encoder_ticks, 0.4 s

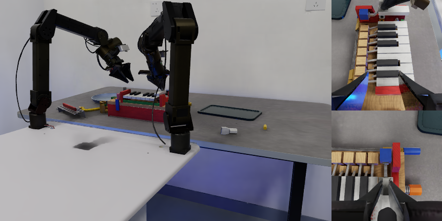R joints 47 86 69 -48 24 40, 299 -103 144, 53 -1 -85, -1 -100 1, 7. L joints -21 96 78 -51 41 62, 305 65 165, -1 -70 -71, -100 2 -1, 40. Camera -817 -631 371, 88 40 -26, 41 -91 -1
2578,3027,2836,1504,2323,2504,7,1810,3140,2938,1468,2510,2753,40

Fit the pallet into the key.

2576,3033,2810,1541,2322,2505,0,1810,3140,2938,1467,2510,2753,40
